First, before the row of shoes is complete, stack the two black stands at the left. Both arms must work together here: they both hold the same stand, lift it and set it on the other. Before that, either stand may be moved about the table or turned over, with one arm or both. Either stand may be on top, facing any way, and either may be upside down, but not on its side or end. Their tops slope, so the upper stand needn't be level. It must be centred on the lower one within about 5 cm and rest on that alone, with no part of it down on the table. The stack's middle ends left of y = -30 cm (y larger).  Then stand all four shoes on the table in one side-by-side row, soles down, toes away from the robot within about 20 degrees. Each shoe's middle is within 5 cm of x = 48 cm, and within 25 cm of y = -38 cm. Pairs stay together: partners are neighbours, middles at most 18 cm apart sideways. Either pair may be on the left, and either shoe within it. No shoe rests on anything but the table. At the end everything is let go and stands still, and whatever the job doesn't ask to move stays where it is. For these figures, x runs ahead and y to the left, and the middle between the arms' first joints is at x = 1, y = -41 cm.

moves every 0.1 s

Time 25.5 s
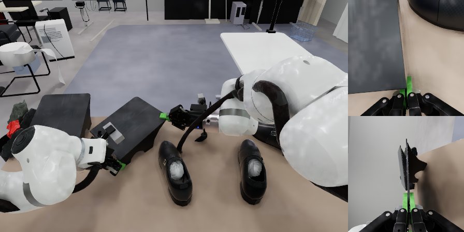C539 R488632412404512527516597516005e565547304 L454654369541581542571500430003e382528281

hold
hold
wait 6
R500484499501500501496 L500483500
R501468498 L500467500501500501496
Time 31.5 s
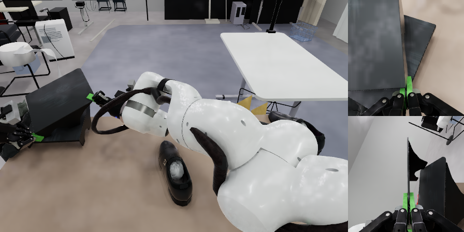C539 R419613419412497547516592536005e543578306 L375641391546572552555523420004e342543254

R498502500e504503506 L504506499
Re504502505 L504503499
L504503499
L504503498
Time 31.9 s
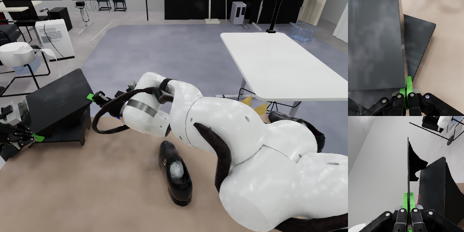C539 R419613419412497547516592537005e544578308 L375642391546571553555523420003e342543254

R498500499 L504503498
R498501499 L503503498
L503502499
L503502499
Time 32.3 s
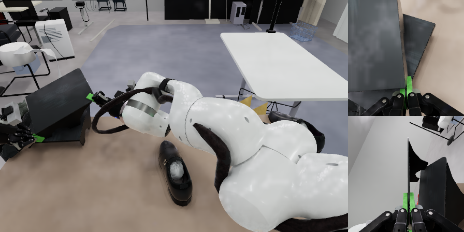C539 R419613419412497546516592537005e544579308 L375642391546572552555523420003e342543254

L503501499
L503501499
R499501499500500500529 L503501499500500499529
R499501499500500500529 L503501499500500499529
R500501499500500500526 L502501499500500500527
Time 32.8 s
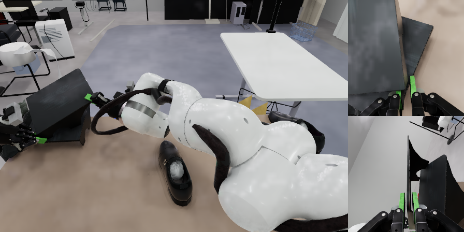C539 R418614418411497546516592537020e544579307 L377642391547571552555523419019e341544255

R502499503501501500517 L496500500500499500518
R502498502501501500509 L497501499500500500509
hold
hold
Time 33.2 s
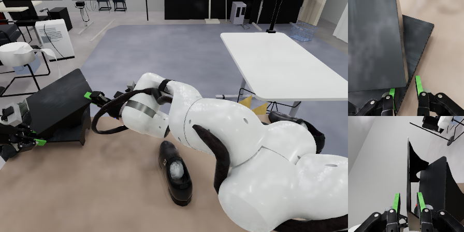C539 R418613419412496547516591537033e544578307 L376642391547571552555523420033e342544254

hold
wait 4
R513500494 L495492494
R525501487 L490484488
R533498482500499499500 L487474484499499500500
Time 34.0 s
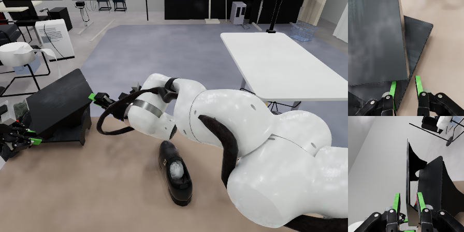C539 R425613416412497547517591537033e547569306 L373638388547571553555523420033e343542249

R530495482 L489472484498497500500
R526491485499498496540 L497474487497496501540
R525488488499497493540e522468493 L502479488496495501540
R529491493499497491540e523471495 L512486490496494500540
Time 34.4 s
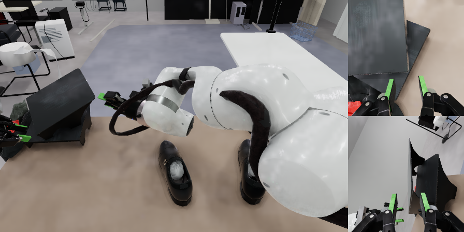C539 R436609411411504545523590537049e555554301 L372628383543573553560520422050e349538241

R532498496499497491540 L519492492496493500540
R534507495499497492535 L525498493496493500533
R533505495499497492527 L526500494496493501524
R534501495499497492518 L526500494496493501514
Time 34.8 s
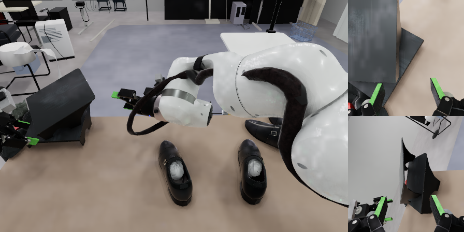C539 R450610409411515542532587538083e563545299 L382626381539576552567516427085e357533239

R534502496498497492510 L526501494496492501505
R533504496498497492500 L526501495496492500500
R533504496499497491500 L526501495496493500500
R534503496499497491500 L525500494496493500500
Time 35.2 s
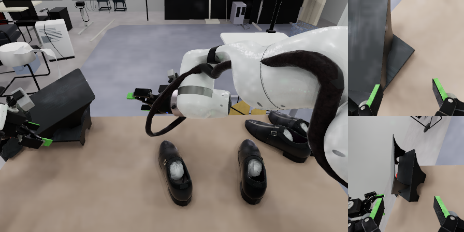C539 R464611408412527538541583538088e569538296 L393626379534579552574512434087e365528240

R534502495498497491500 L525501494496493501500
R534503496498497492500 L526501494496493501500
R534503497499498492500 L526501494496493500500
R534503496499498492500 L526501494496492500500
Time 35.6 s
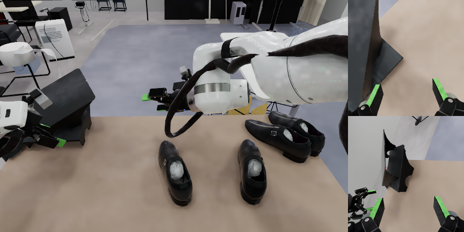C539 R479613407414537535550577539088e575533292 L404626377529582550580508441087e374525240

R534503495498497491500 L525502494496492501500
R533502496498497491500 L526502495496493501500
R533502497498497492500 L525501495496493501500
R534503496499498492500 L524501494496493500500
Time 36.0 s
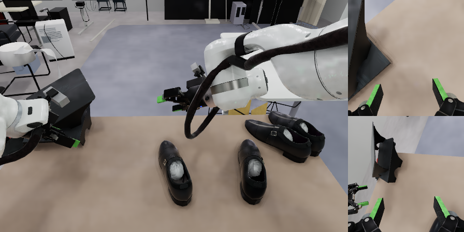C539 R493614405418548532558571540088e581529288 L415626374523584548586506449087e382523240

R535503496499498491500 L525502494496493501500
R534502496498498491500 L526502494496493501500
R534503497498497491500 L526502495496493501500
R534503497498497492500 L525501495496493500500
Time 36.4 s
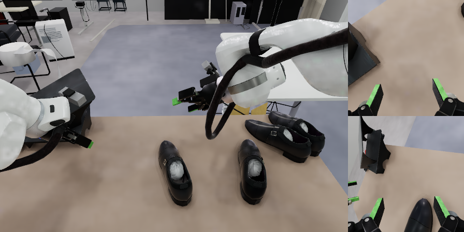C539 R507615404424559528565564542088e586526285 L426625372519587546590503457087e389521240

R535503496498498492500 L525501495496492500500
R534502496499498492500 L526502495495493501500
R534503496499498491500 L526502495495493501500
R535503497498498491500 L526501496496493500500
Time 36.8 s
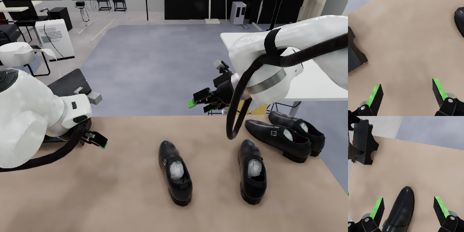C539 R521616403431568525571556543088e591524282 L437625370514589542594501466087e395521241

R535502496498498491500 L526501495496493500500
R534501496499497492500 L526502494496493500500
R535502496499498492500 L526502495496493501500
R535503497498498491500 L526502495496493501500
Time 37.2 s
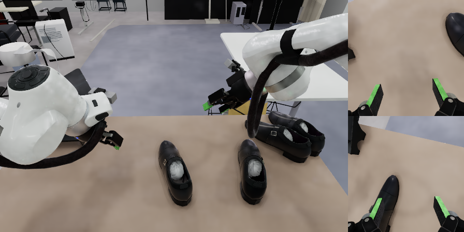C539 R536617401439576522575547546088e595523279 L447625367510592539597500476087e399521242

R535503497498498491500 L526501495496493500500
R534502497499498491500 L526501496496493500500
R535502497499498491500 L526502495496493500500
R535502496498498491500 L527502495495493501500
